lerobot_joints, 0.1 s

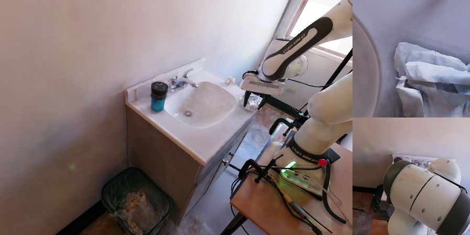R joints -28 -13 -4 -169 -4 155 74, 276 -165 29, -3 2 -100, -83 -56 1, 66. Camera 126 742 575, 42 -62 -66, -74 -65 14
{"j1.pos": -27.6, "j2.pos": -13.1, "j3.pos": -3.8, "j4.pos": -168.7, "j5.pos": -4.2, "j6.pos": 155.3, "j7.pos": 74.4, "grip.pos": 83}

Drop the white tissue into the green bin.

{"j1.pos": -27.4, "j2.pos": -14.5, "j3.pos": -3.9, "j4.pos": -168.6, "j5.pos": -3.9, "j6.pos": 153.3, "j7.pos": 74.1, "grip.pos": 67}
